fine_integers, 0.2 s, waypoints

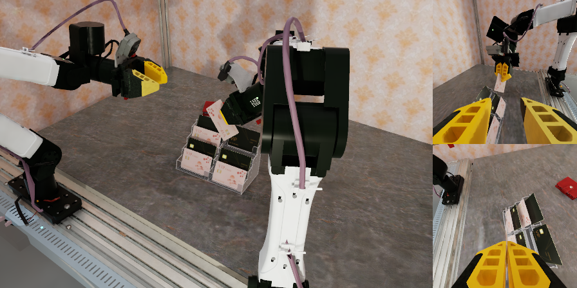R 291 -17 198, -2 74 -68, 99 -8 -11, 1. L 237 132 261, 28 -96 -6, -96 -29 3, 39. Camera -310 -408 617, 68 47 -57, 58 -82 0
29129,-1660,19821,-18137,-16049,-6871,70,23727,13167,26104,14844,-10706,13601,3856

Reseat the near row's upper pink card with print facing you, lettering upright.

28243,-579,23228,-15974,-14038,-8502,0,22200,10961,26274,14573,-9599,12865,3958
